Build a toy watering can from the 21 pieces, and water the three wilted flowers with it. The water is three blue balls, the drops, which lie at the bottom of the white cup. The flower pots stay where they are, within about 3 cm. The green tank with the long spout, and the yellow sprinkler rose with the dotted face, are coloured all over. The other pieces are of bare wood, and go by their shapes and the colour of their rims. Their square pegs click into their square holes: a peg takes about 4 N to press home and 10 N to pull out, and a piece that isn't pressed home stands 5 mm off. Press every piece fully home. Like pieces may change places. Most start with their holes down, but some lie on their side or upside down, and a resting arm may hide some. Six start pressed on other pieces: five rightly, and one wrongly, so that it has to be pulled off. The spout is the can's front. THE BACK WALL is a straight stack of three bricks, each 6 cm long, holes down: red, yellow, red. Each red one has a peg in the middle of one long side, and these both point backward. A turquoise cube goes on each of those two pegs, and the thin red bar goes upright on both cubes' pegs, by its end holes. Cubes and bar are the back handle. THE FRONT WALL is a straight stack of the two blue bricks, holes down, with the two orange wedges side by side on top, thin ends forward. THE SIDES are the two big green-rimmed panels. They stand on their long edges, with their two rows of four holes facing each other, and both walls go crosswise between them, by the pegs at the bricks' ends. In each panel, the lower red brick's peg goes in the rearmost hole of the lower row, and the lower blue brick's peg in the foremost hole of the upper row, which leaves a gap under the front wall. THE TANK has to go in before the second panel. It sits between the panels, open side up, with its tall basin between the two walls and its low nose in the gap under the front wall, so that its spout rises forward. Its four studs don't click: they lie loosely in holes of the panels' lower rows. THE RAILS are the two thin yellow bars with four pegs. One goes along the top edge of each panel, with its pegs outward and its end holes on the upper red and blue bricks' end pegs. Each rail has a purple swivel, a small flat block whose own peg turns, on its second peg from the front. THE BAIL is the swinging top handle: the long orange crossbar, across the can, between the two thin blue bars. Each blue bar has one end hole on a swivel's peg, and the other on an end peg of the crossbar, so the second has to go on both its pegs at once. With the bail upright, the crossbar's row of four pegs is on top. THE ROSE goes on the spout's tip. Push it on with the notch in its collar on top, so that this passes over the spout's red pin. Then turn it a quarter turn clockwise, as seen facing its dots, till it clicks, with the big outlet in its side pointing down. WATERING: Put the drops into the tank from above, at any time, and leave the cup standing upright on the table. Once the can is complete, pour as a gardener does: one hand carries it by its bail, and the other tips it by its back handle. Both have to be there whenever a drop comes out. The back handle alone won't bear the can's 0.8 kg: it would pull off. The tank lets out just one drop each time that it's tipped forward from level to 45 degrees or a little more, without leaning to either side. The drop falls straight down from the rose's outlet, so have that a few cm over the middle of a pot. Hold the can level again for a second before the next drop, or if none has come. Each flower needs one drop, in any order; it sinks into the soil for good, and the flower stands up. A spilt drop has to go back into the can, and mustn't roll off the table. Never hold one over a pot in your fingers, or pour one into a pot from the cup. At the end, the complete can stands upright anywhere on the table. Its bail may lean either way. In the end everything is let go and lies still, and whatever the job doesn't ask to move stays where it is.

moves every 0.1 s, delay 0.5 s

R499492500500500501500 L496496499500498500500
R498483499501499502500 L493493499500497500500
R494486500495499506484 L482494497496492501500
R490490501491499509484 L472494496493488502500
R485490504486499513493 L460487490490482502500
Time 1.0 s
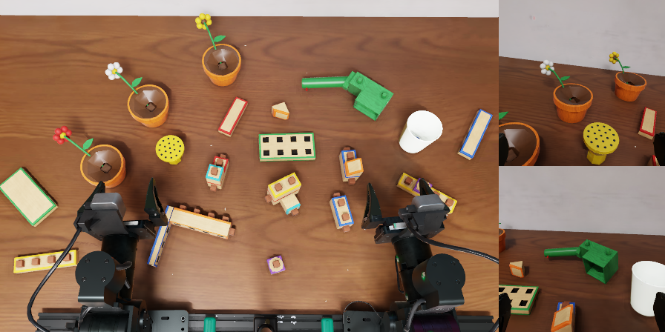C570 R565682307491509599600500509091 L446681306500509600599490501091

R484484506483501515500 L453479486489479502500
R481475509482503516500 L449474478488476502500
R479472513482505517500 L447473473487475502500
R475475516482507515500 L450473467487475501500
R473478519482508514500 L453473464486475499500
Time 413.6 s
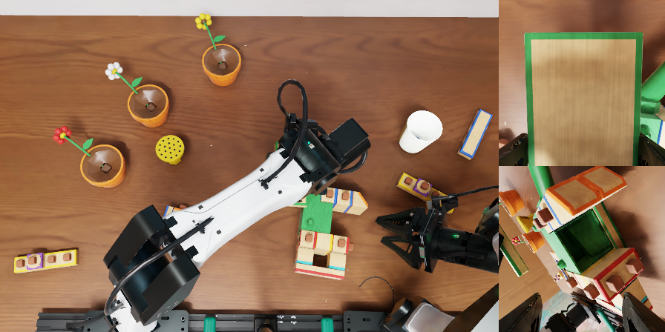C570 R558700286423556532532576444050 L523693310497595533599507490063

R500494503502502502500 L506503497504498499490
R500494503502503502500 L503503502504498499490
R500494503502503502500 L501503504503498499490
R500494503503502502500 L498503503502498500490
R500494503503502502500 L497503503
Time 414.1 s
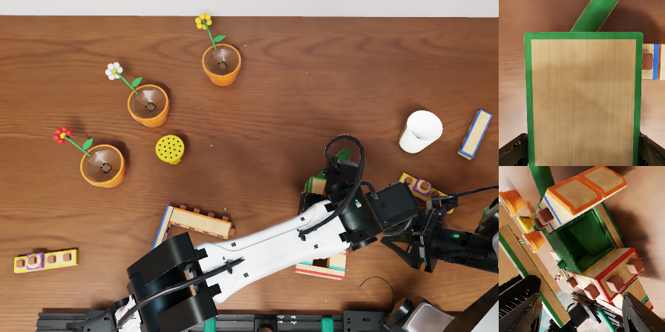C570 R558700286423555532532576444050 L536695292500594535598507480063

R500494503503502502500 L497503502
R500494503503502502500 L497503502
R500494503503502502500 L498502502
R500494503503502502500 L498501502
R500495502502502502500 L498501502
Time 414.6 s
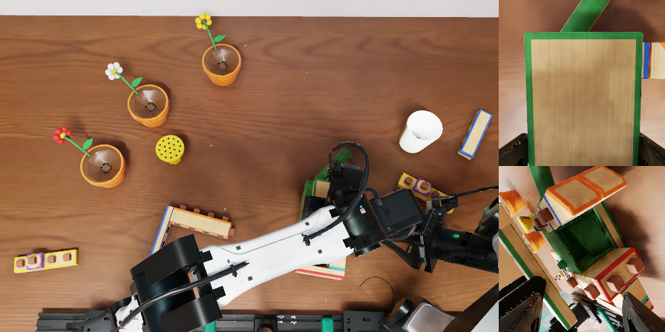C570 R558700286423555532532576444050 L538695293502593536598505482063

R500496502 L498501502
R501498501 L498501502
R501498501 L498501502
L498501502
L498500502
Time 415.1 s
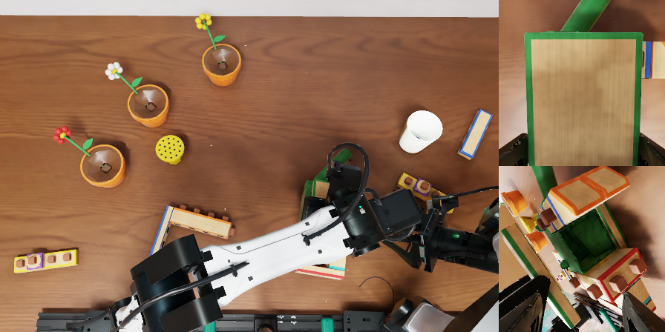C570 R558699286423554533530577444050 L537696293502593536598506482063

hold
hold
hold
hold
L501502499501501499490
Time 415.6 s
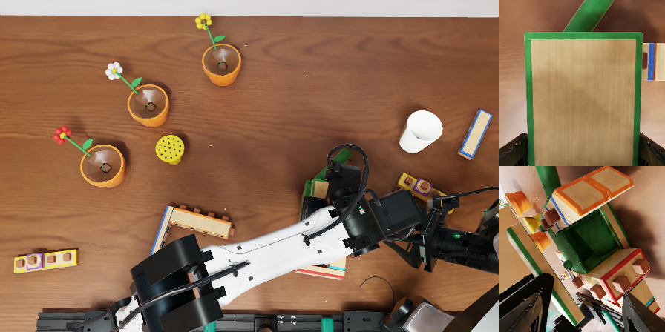C570 R558699287422553534529578444050 L537696293501593537598506483063

L501505498501502498490
L499506499
L498504500
L499501501
L498499502
L499497501
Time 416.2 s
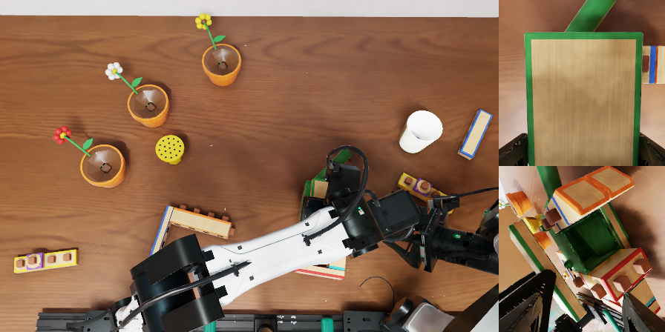C570 R558698287422553534529578444050 L537698293501592538598506483063

L500496501501503499490
L500495500501503499490
L498495500
L498496500
L498496499
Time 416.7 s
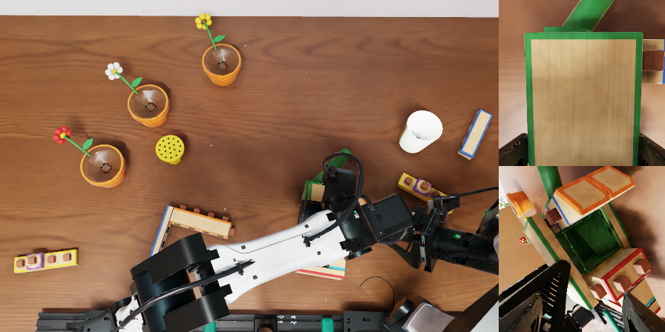C570 R558698287422553534529578444050 L537702293501592538598506483063

L498496499
L498496500
L498496500
L498496500
L498496499
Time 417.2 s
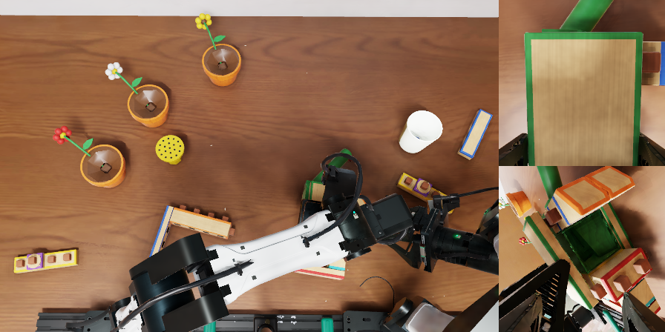C570 R558698287422553534529578444050 L537701293502592539598505483063

L498496499
L498496500
L498496500
L498496500
L498496500
L498496500
L499496500
L499496500
L500496500
L500496500
L500496500
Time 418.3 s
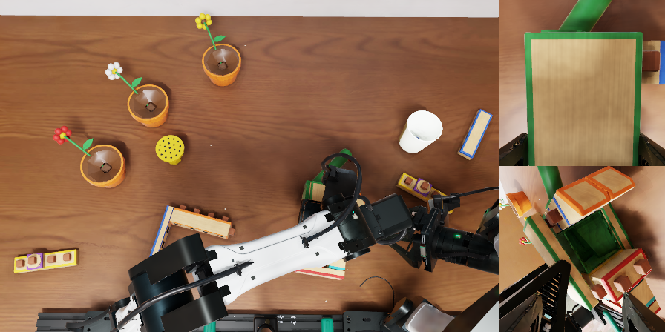C570 R558698287422553534529578445050 L537701293503592539598505481063

L500496500
L500496500
L500496500
L500496500
L501496500
L501496501
L501496501
L500497502
L499498504500500500490
L499498504
L499498503
L500498502
L500498501
L501498501
L500498501
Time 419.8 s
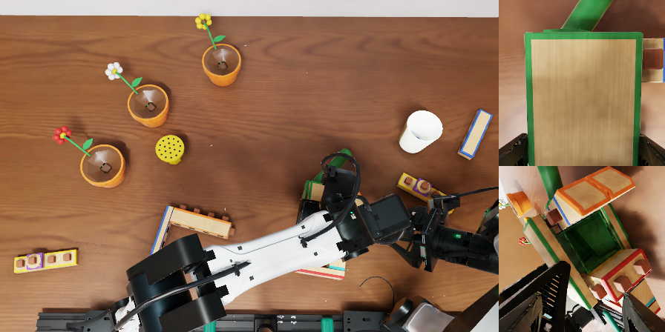C570 R558698287422553534529578445050 L536701293502592539598506480063

L500498501
L500498501
L500498501
L501498501
L500498501
L501498501
L501498501
L501498501
L501498501
L501498501
L501498501
L501498500
L501498500
L502498500
L502498500
L502498500
L502498500
L502498500
L502498500
L501501500
L501504500500500501490
L500507499
L500510499499500503490
L499513499498500503490
L499516498498500504490
L496519498497500505490
L494522498497500506490
L494522498497500506490
L494521498497500506490
L494521498497500506490
L494522498497500506490
L494521498497500506490
L494522498497500506490
L494521498497500506490
L494521498497500506490
L494521498497500506490
L494521498497500506490
L494521498497500506490
L494520499497500506490
L495516498498500505490
L496514499498500504490
L496514499498500504490
L495517495495500502490
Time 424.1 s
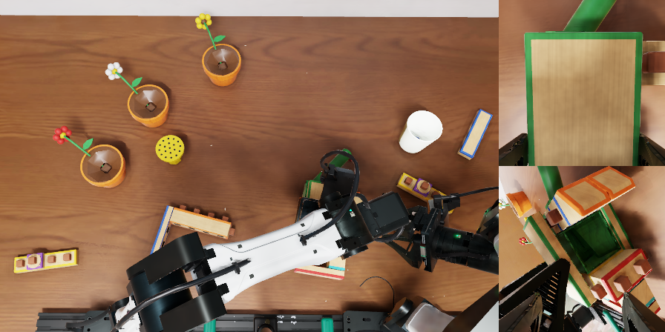C570 R558698287422553534529578445050 L535703294501592538598507480063

L494519491492501500490
L492522489491501499490
L492525488490500498490
L489532485488501501490
L487538482487501505490
L483544477485501508490
L480550473484502511490
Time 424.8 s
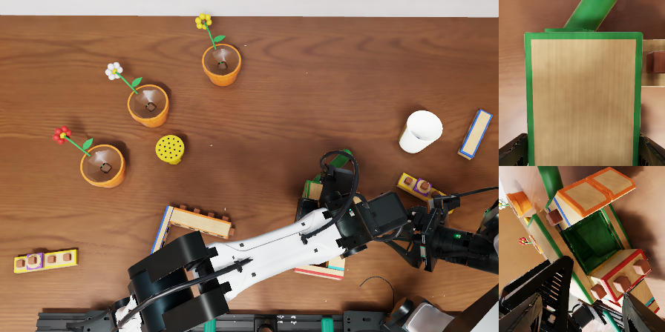C570 R558698287422553534529578445050 L535703294502593538598506480063

L478554470483502512490
L478556469482502513490
L479556469482502513490
L480555469482502512490
L480554473485501512490
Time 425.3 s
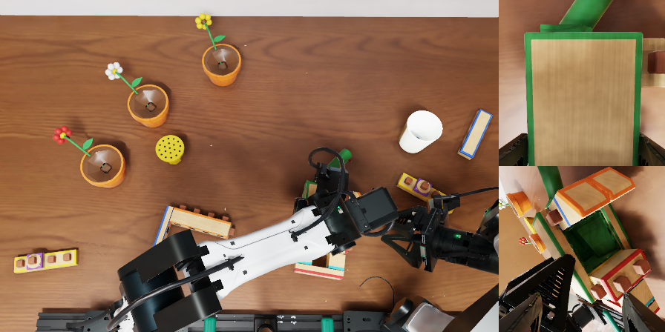C570 R558698287422553534529578445050 L535704294507594535598500480063

L480554476489500512490
L480554476488500511490
L478554476487500510490
L479554476485500511490
L480554475483500511490
L481554475482500513490
L481553475481500514490
L481553470479502514490
L480552465477503515490
L480553465479503514490
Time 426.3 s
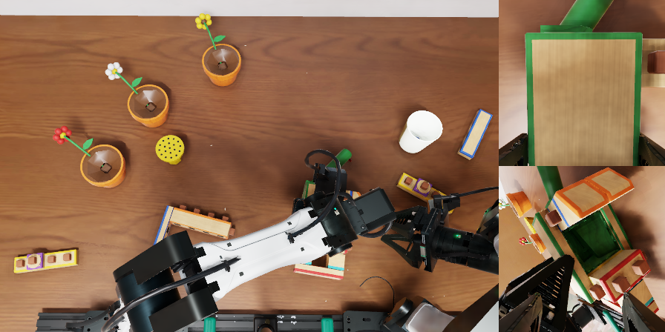C570 R558698287422553534529578445051 L535704294509593536598498480063

L480554466481503514490
L479556466482503513490
L478556466483503511490
L480554467482503511490
L480554467480502511490
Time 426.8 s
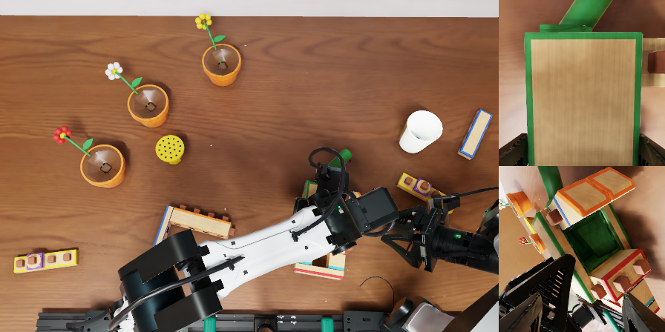C570 R558698287422553534529578445051 L535704294507594535598500480063

L480554469481502512490
L480555470482501512490
L489535482489501507490
L497515493497501503490
L501500500502500500490
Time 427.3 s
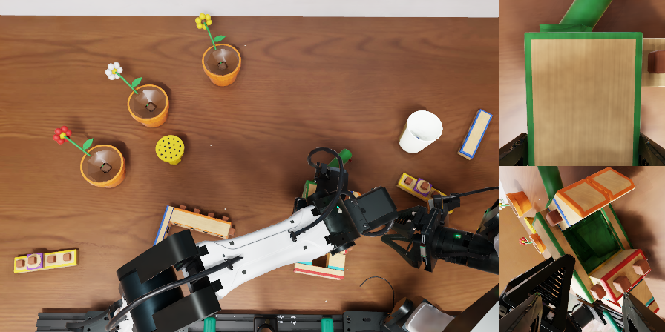C570 R558698287422553534529578445051 L535704294508594535598499480063

L503485507506499497490
L502489505504499498490
L501494503503500499490
L501494503503500499490
L501493503503500499490
L501493503503500499490
L501493503503500499490
L501493503503500499490
L501493503503500499490
L501494503503500499490
L501494503503500499490
L501494502503499499490
L501494502503499499490
L501494503503499499490
L501494503503499499490
L501494502503499499490
L501494502503500499490
L501494502503500499490
L501494502503499499490
L501494502503499499490
L501494502503499499490
L501494502503499499490
L501494502503499499490
L501494502503499499490
L501494503
L501494503
L501495503
L501495502
L501495502
L501495502501499499521
L501495502501499499521
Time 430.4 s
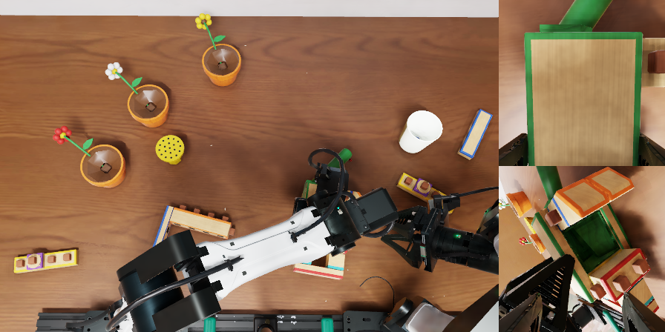C570 R558698287422553534529578445051 L535704294507593536598500480063

L501495502501499498517
L503498498
L504501496497500498500
L504503495496501498500
R500500500502498499500 L503503494495501498500
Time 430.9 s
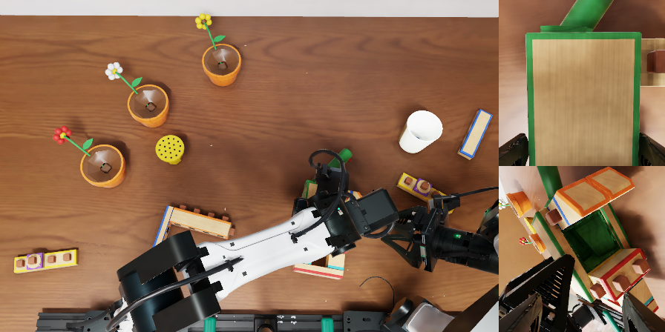C570 R558698287422553534529578445051 L535703295506592539598502480082

R500501501504496498500 L503502493495501499500
R500502503510491494525 L503499491495501499500
R501502504515486491525 L503496490495501498500
R501504507522478486511 L503489489495500498500
R501506508528471483500 L502483489495500497500
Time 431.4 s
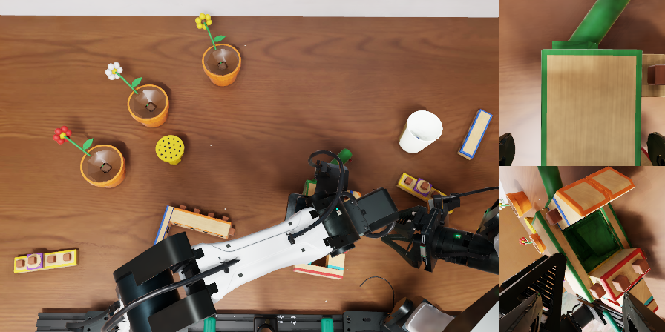C570 R558698287422553534529578445051 L534702296506591541598502481082

R500508510533465480500 L500476493495500495500
R500509510536462478500 L497471496495500494500
R499509511539459478500 L483472501495500494500
R499510512539458479500 L471476507494500494500
R498511513540456480500 L458477515495499494500
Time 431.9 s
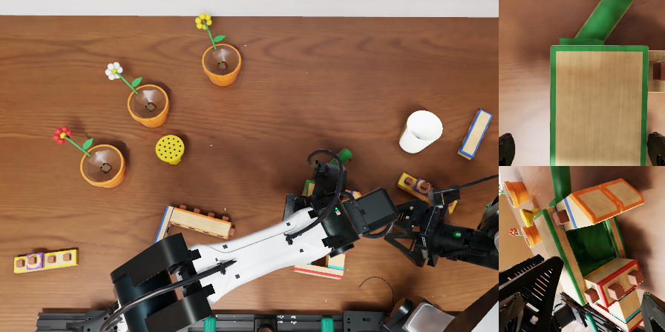C570 R559699289423555532545583467075 L532700295504591540598504481082

R498510513540455480500 L451480516496501494500
R497510513540455481500 L447482514497502494500
R497510514540455482500 L445482511498503493500
R495512514537457484500 L444483507500504493500
R494512513534460485500 L444485504502504493500
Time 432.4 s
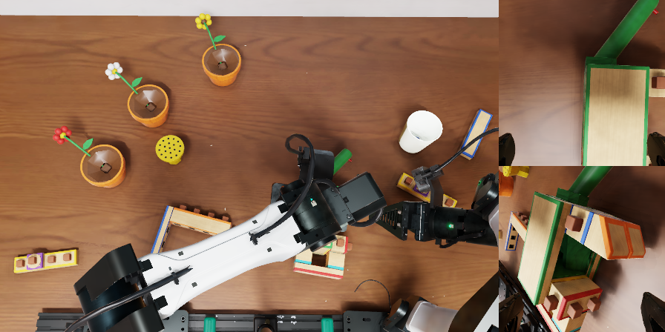C570 R560701295425562523566568532075 L523685300509589544599497486082

R492513510527466488500 L443490497504505494500
R492513508521472491500 L443495493505506496500
R492512505514481494500 L444500486506506498500
R493511503509487496500 L447504483508506499500
R494509501504492497500 L452509479509506501500
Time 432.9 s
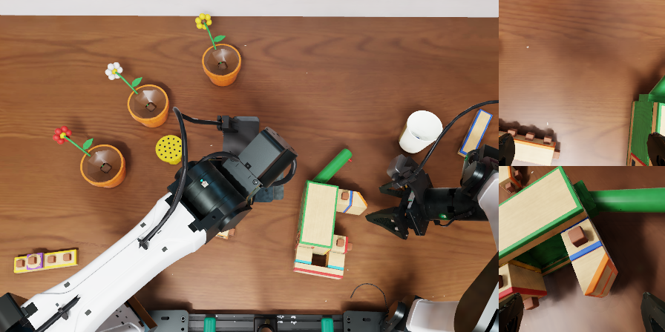C570 R559704302429568517543524587075 L494672309512584554599490494082

R495509498500495498500 L456511477510506503500
R496508497499496499500 L465515477509507506500
R496508496498497499500 L472517479509507507500
R496508496498497500500 L485517484507508507500
R496508496498498500500 L493517488504509506500
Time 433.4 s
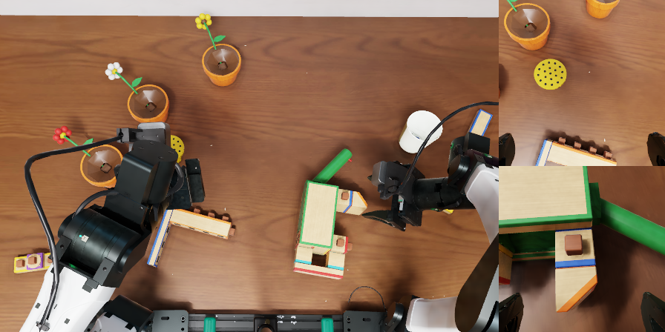C570 R557706306431571516523501597075 L462666306507571571599489502082

R497508496498498500500 L503513495502510504500
R496508496497498500500 L508512498500510501500
R496507496497498500500 L512510501498510499500
R496507496497498500500 L513509502497510497500
R496508496497498500500 L514508503497509497500
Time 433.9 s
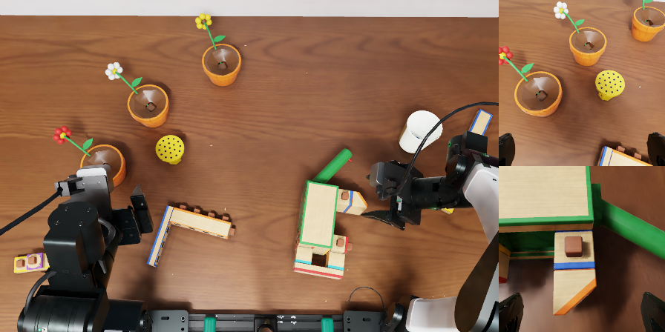C570 R557706306431571515521499598075 L444669296493556583600500508082

R497507496498498500500 L515508503497509496500
R497507496498498500500 L515508503497509496500
R496507496498498500500 L514508503497509496500
R496507496497498500500 L515508503497509496500
R496507496497498500500 L515508503497509496500
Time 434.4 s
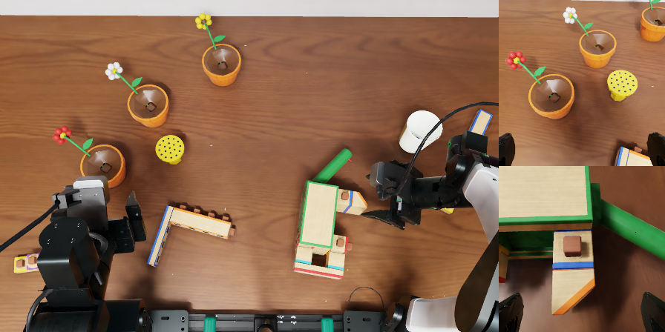C570 R557706306431571515521499598075 L442670295491554584600504507082

R497507496498498500500 L515508503497508496500
R497507497 L515508503497508496500
R496507496498498500500 L513508503497508496500
R496507496497498500500 L513508503497508495500
R496507496497498500500 L514508503497508496500
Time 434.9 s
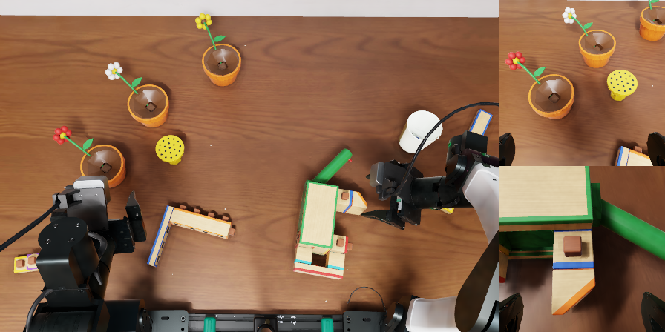C570 R557706306431571515521499598075 L442670295492554584600505507082

R497507497497498500500 L514508503497508496500
R497507497 L514508503497508496500
R497507497 L513508503497507496500
R497506497 L514508503497508496500
R497506497 L513508503497507496500
R497506497 L513508503497507496500
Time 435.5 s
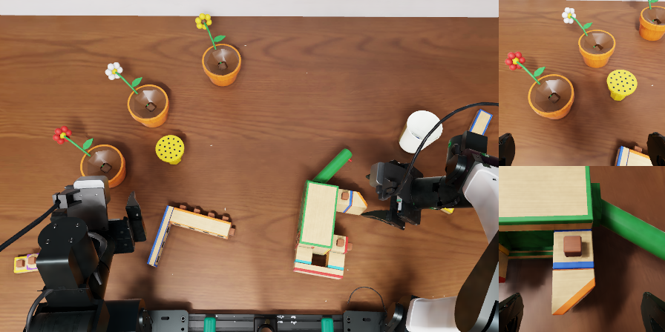C570 R557706306431571515521499598075 L442670295492554584600505506082

R497506497 L513508503497507496500
R497506497 L514508503497508495500
R497506498 L514508503497508495500
R498504498 L513508503497507496500
R499503498 L512507503497507496500
R499502498 L511507503497506496500
R500502499 L511507503497506496500
R499502499 L512507503497506497500
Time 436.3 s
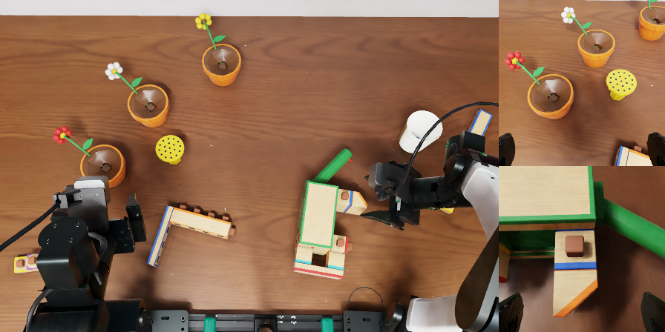C570 R556707306431571513520501598075 L442670295493554584600504505082

R499502499 L511507503497506497500
R499502499 L510507503497506497500
R499502498 L509507503497505496500
R499502498 L510507503497505497500
R498503498 L510507503497506497500
R496505499 L509507503497505497500
R492509499499499500500 L509507503497505496500
R488512498 L509507503497505497500
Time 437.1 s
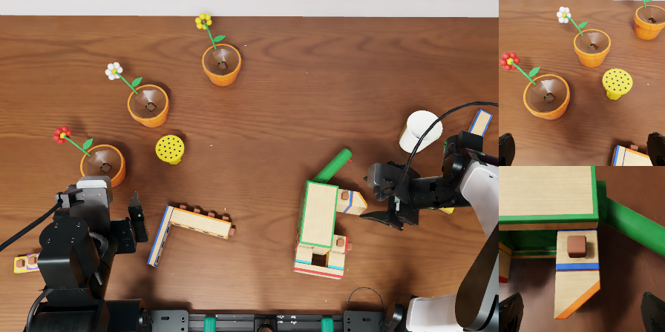C570 R556708306431571513519501598075 L443670295494554584600504504082

R485515496497500500500 L510507503497506497500
R484517496496500500500 L510507503497505497500
R484517496495501501500 L510507503497505497500
R485517496495502501500 L509507503497505497500
R487515495495503501500 L509507503497505496500
R489513495494503501500 L509507502497505496500
R492511495494503501500 L509507502497505497500
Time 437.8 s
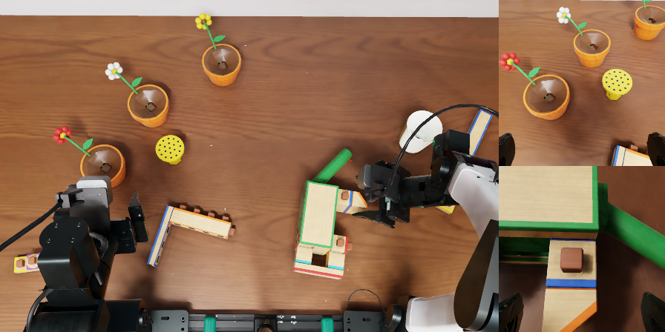C570 R551712307432572513515496599075 L443670295494554584600504504082

R494509495495503501500 L509507503497505497500
R496507495496503501500 L509507503497505497500
R497505495496502501500 L509507502497505497500
R497504495496502501500 L509507502497505497500
R498503496497501501500 L509507503497505497500
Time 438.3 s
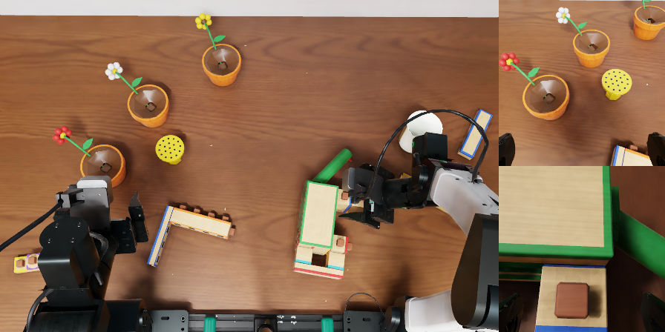C570 R546717308432572512515497599075 L443670295494554584600504504082

R498503496497501501500 L509507503497505497500
R499502496497501501500 L509507502497505497500
R499502496 L509507502497505497500
R499502497 L509507503497505497500
R499502497 L509507503497505497500
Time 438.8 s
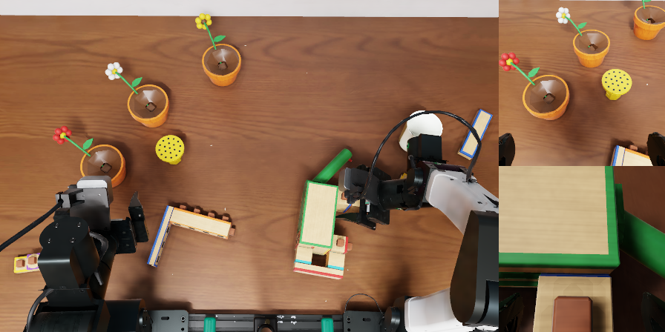C570 R545718308432572512516499599075 L443670295494554584600504504082

R499501497 L509507502497505497500
R499501497 L509507502497505497500
R499501497 L509507502497505497500
R499501497 L509507502497505497500
R499501497 L509507503497505497500
R499501497 L508507502497505497500
R499501497 L507505502498504497500
R499501497 L506504502498503498500
R499501498 L504503502498503498500
L504503502499502499500
L504503501
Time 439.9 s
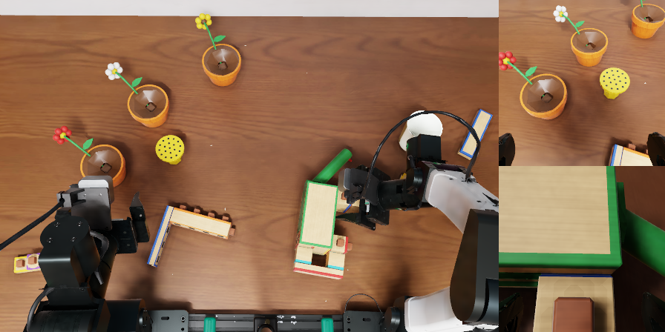C570 R545718307432572511516500599075 L444671296497555584600503502082

L503503501
L503502501
L503501501
L502501501
L502501501
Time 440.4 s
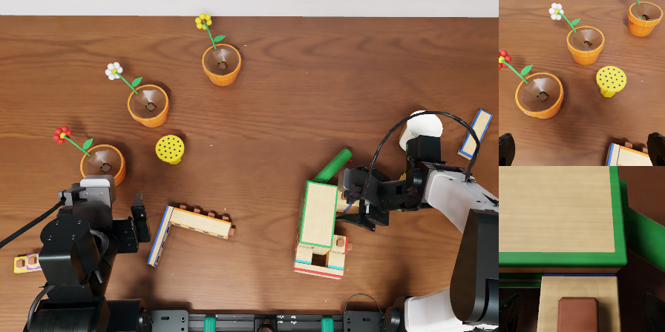C570 R545719307431572511517501599075 L444671296498555583600502501082

L502501501
L503501501
R500499500500500500460 L503501501
R500500500500500500460 L503501501
R500500500501500500460 L502501501
R500500500501500500464 L502501501
R500500499500500500469 L502501501
R500500499500500500469 L502501501
R500500499500500500469 L502501501
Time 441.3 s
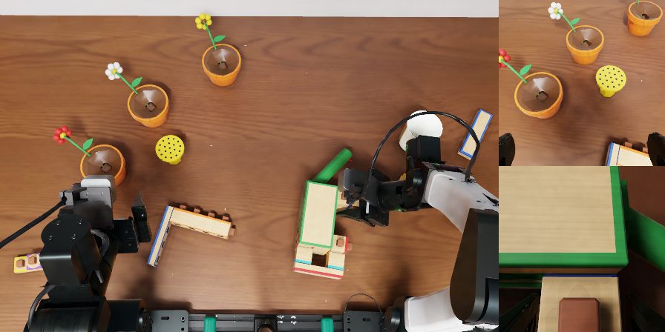C570 R545719307431572511517501599036 L445672296498555583600502501082

R500494505502500497490 L502501501
R501489510504500495490 L502501501
R498485511503500489490 L503501501
R496483512502501484490 L503501501
R494481512501501479490 L502501501
R494480512501503476490 L502501501
R494480513501504474490 L503501501
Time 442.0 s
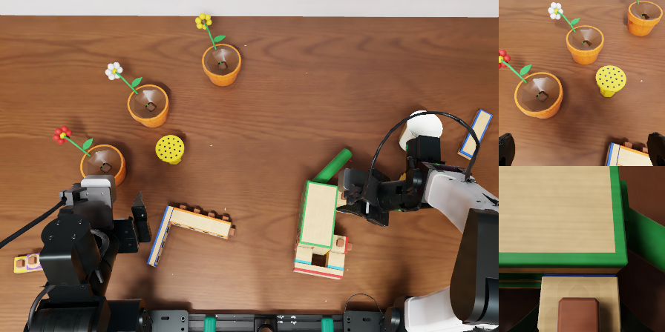C570 R545719307432572511517501599032 L445672296498555583600502501082

R494481512500505473490 L503501501
R494483513500505472490 L502501501
R493484513500506472490 L502501501
R492487513500506472490 L502501501
R492489512500507473490 L502501501
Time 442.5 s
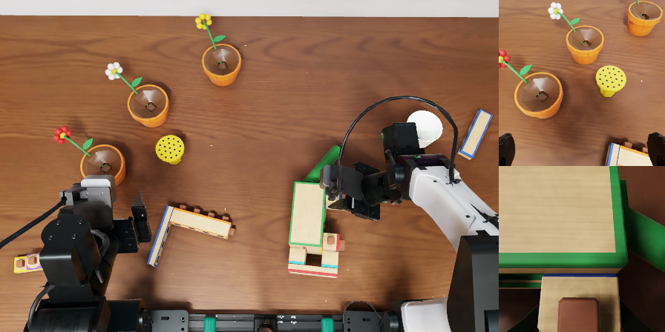C570 R541715307451587505512501599032 L445672296498555583600502501082

R491492511500506473490 L502501501
R491494510500506472490 L502501501
R491497509499505472490 L502501501
R491499508499505472490 L502502500
R493501508500504475490 L502501500
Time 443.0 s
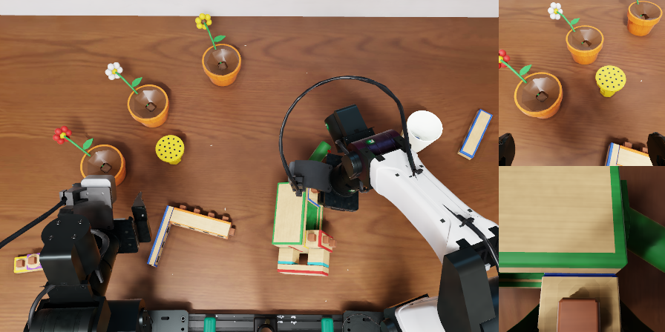C570 R536710307481598500511502599032 L445672296498555583600502501082

R494502508501503477490
R498502507502503482490
R501503507502502487490
R504503507502502491490
R506503507501501494490
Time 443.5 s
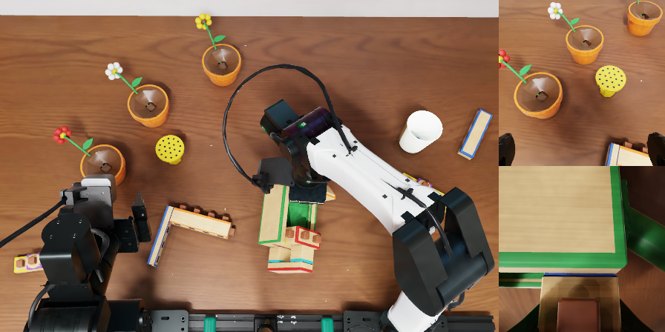C570 R529707308519598494514503599032 L445672296498556583600502501082

R506503507501501495490
R507503506501500496490
R507503506501500496490
R507503506501500496490
R507503506501500496490
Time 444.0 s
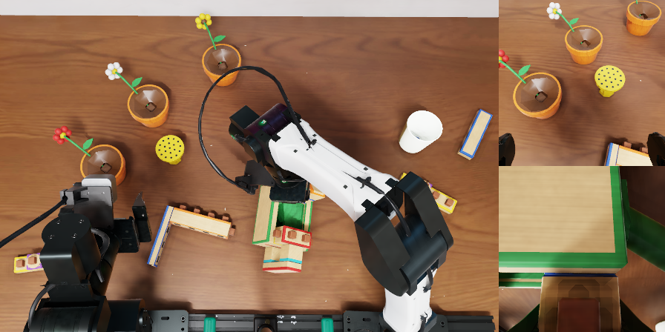C570 R527707308532595494516501599032 L445672296499556583600502500082

R507503506501500496490
R507503506501500496490
R507503506501500496490
R506503505501500496490
R504504506501500496508
R503504506501500496500
R499506507501500496500
R496507507501499497500
R492509508501500497500
R489511507
R486513508
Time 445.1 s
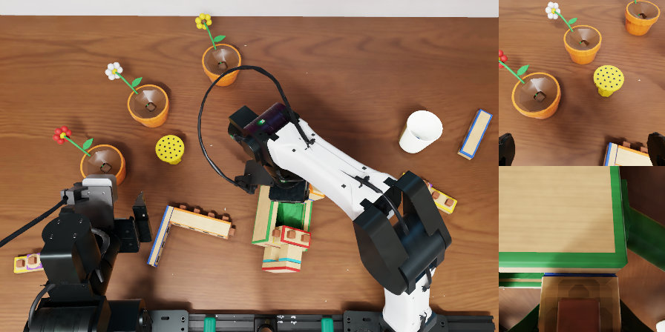C570 R527707308532594493516501599032 L445672296499556583600502500082

R483515509
R482517509501499501524
R483518509501499501524
R494512506500500499512
R497503506
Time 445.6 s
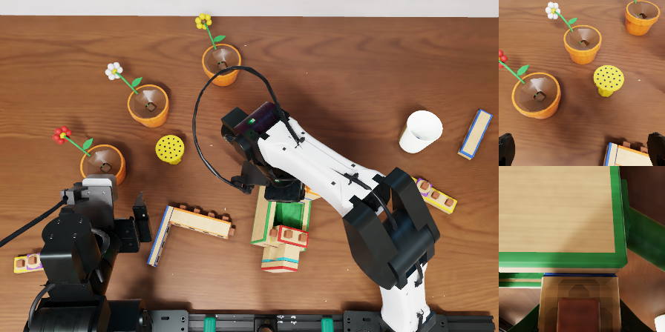C570 R526707308537593493517501599032 L445672296499556583600502500082

R498502507502501504500
R499501507503501507500
R502497505504501516500
R506492503505500523500
R511487502504500528500
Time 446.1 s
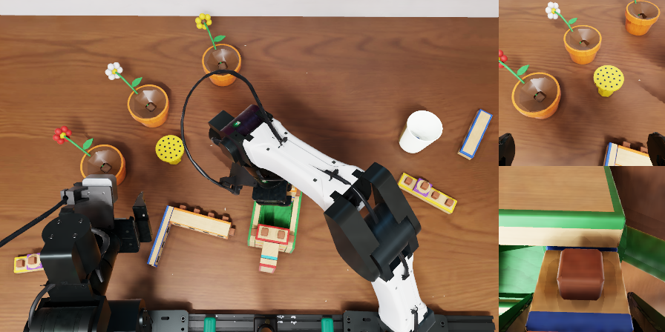C570 R520711309535593492516502599055 L445672296499556583600502500082

R513482501504499530500
R509477501506498534500
R504475499506496536500
R501474497506495538500
R500475497507495538500
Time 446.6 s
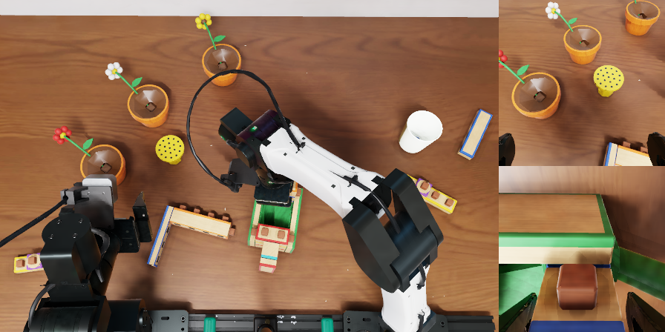C570 R518713310516599496518501598055 L445672296499556583600502500082

R499474495507495538500
R497473495507495539500
R496472495507495537500
R496472495507495534500
R495474495507495526500
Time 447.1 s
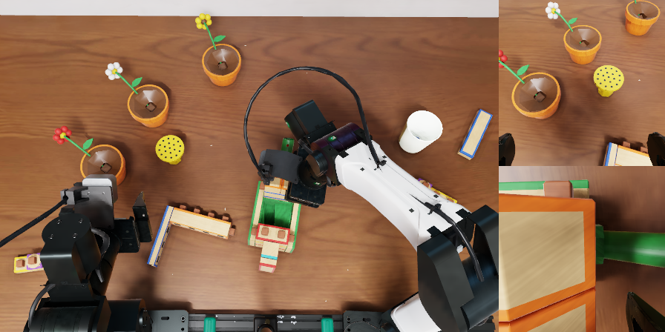C570 R523710311469595505521502598055 L445672296499556583600502500082

R495476497507495520500
R496480498506496513500
R498483500506497508500
R499485502506498505500
R500486503506499503500
